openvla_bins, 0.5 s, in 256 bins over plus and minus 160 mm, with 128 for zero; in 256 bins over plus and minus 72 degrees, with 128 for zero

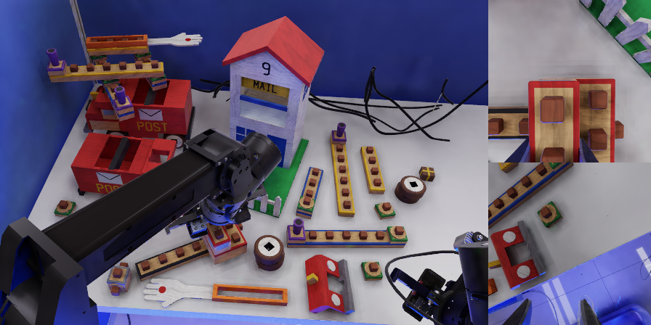R 249 193 582, -4 14 99, 82 57 -4, 31. L -56 103 747, -19 37 91, 90 -29 31, 31. Camera 701, 3 -68 -73

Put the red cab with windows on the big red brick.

128 128 128 128 128 128 93 128 128 128 128 128 128 133
